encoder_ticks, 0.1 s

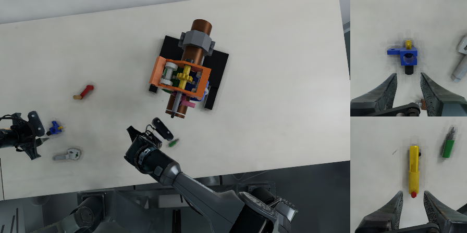R joints 59 129 -96 10 61 107, 212 93 56, -6 10 -99, -80 -61 -1, 36. L joints 33 110 -60 -1 46 102, 271 484 40, 0 -1 -100, -92 -40 0, 41. Camera 296 -17 696, 2 1 -100, -5 -100 -1
2725,3511,959,2157,2738,3268,36,2425,3302,1362,2040,2570,3206,41

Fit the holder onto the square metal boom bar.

2725,3511,959,2157,2738,3268,36,2424,3313,1376,2030,2544,3208,42
